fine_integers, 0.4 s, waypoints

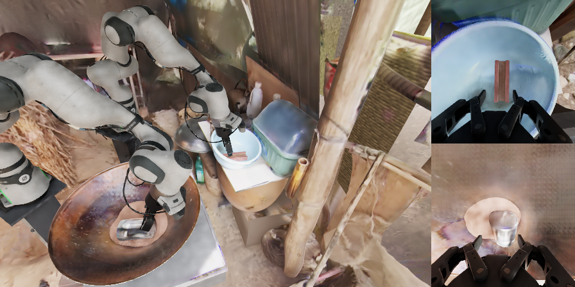R 520 -158 147, -43 -25 -87, 51 -86 -1, 89. L 640 317 179, 15 14 -98, 63 -78 -2, 72. Camera 993 -462 907, -37 68 -63, 88 48 0
52037,-15757,14704,28137,7835,-7564,8920,63999,31734,17896,-28703,-10058,-2954,7150

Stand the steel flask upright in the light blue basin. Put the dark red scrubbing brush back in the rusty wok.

52591,-16314,11129,27917,7544,-7963,8920,64860,31918,13723,-28798,-10135,-3345,7087
